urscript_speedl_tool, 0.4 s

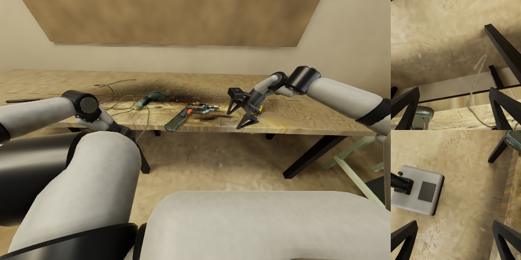R 163 344 394, -53 84 -13, -24 0 97, 89. L -304 444 355, 6 98 21, -95 -1 32, 84. Base. Camera 535, 1 72 69, 100 -1 0

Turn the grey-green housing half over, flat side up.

speedl(in_tool([0.000, 0.000, 0.000, 0.00, 0.00, 0.00]), a=5) # right
rq_move(3) # right
speedl(in_tool([0.000, 0.000, 0.000, 0.00, 0.00, 0.00]), a=5) # left
rq_move(18) # left
set_base([0.048, 0.009, 0.000])
